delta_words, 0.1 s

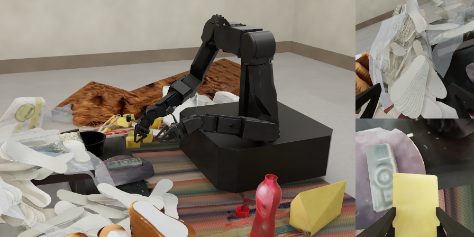R -223 845 1986, -51 86 -6, -12 0 99, 47. L -74 651 1534, -89 33 -31, -22 29 93, 99. Camera 962, 0 34 94, 100 0 0

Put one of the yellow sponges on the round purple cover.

R right 2 down 6 near 73 ccw 3 tipright 1 close 15
